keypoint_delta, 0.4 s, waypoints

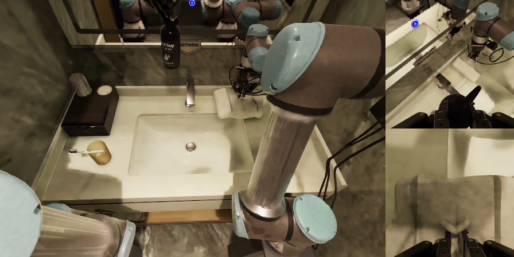R 255 675 705, 0 100 -8, -100 0 -7, 17. L -57 265 573, 29 90 32, 73 0 -68, 28. Camera 763, 2 80 60, 100 -3 0

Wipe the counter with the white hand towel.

R535500495484500509516500511 L500501499480500520521500482
